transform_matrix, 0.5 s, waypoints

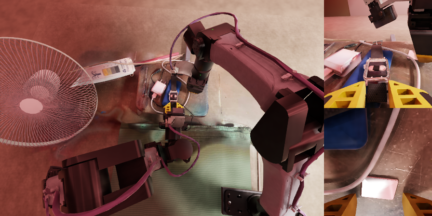R 412 -93 14, -1 -1 -100, 98 -20 -1, 44. L 306 -12 26, 99 7 -9, 7 -100 -1, 20. Camera 153 1 544, 26 5 -96, 11 -99 -3
right matrix: 0.203 0.979 -0.010 0.412 0.979 -0.203 -0.011 -0.093 -0.013 -0.008 -1.000 0.014; gripper: 0.044
left matrix: 0.090 0.070 0.993 0.306 -0.008 -0.997 0.071 -0.012 0.996 -0.014 -0.089 0.026; gripper: 0.020

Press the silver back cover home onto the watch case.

right matrix: 0.203 0.979 -0.018 0.409 0.979 -0.203 -0.013 -0.093 -0.017 -0.015 -1.000 0.010; gripper: 0.045
left matrix: 0.091 0.070 0.993 0.306 -0.009 -0.997 0.071 -0.012 0.996 -0.016 -0.090 0.026; gripper: 0.015
